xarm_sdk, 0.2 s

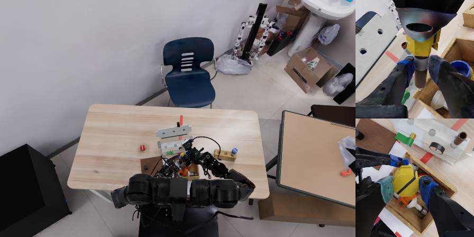R 249 -8 189, 37 50 -79, 69 -71 -13, 29. L 258 11 146, 80 -58 -17, -58 -67 -47, 17. Camera -176 15 1324, 50 2 -86, 4 -100 1
right.set_servo_cartesian([248.8, -8.4, 189.3, -170.7, -37.2, 38.5])
right.set_gripper_position(263)
left.set_servo_cartesian([258.2, 11.2, 146.1, -109.8, -60.2, -108.6])
left.set_gripper_position(153)

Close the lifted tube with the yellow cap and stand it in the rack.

right.set_servo_cartesian([248.8, -7.7, 187.9, -170.5, -37.3, 38.4])
right.set_gripper_position(141)
left.set_servo_cartesian([257.7, 9.4, 146.3, -109.7, -60.3, -108.8])
left.set_gripper_position(334)
